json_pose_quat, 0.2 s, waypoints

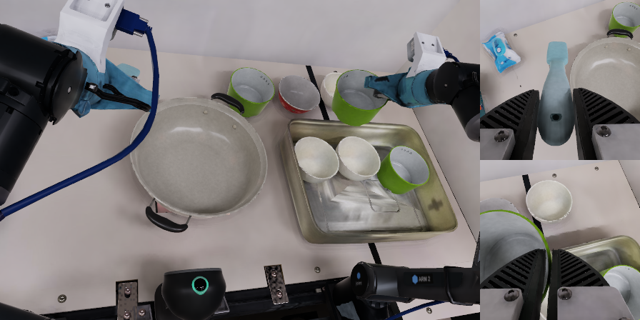R 358 -388 217, 58 -23 -78, -26 -96 9, 6. L 273 174 300, 64 -26 -73, -37 -93 0, 30. Camera -107 193 734, 48 -35 -80, -18 -94 30
{"right": {"position": [0.358, -0.388, 0.217], "rotation": [0.088, 0.937, -0.108, 0.321], "gripper": 0.006}, "left": {"position": [0.273, 0.174, 0.300], "rotation": [0.072, 0.912, -0.176, 0.363], "gripper": 0.030}}

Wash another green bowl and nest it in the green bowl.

{"right": {"position": [0.373, -0.357, 0.221], "rotation": [0.076, 0.941, -0.042, 0.328], "gripper": 0.000}, "left": {"gripper": 0.000}}
